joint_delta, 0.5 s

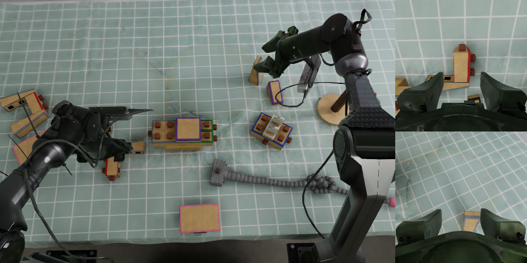R joints -2 122 -106 39 67 101, 494 -197 140, 29 55 -79, 90 -44 2, 57. L joints -20 90 -58 -1 61 -18, 260 202 74, 0 -1 -100, 1 100 -1, 58. Camera 3 -12 856, 38 -1 -93, -3 -100 0

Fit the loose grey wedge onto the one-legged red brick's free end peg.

R482532481520495487501 L500500500500500500501
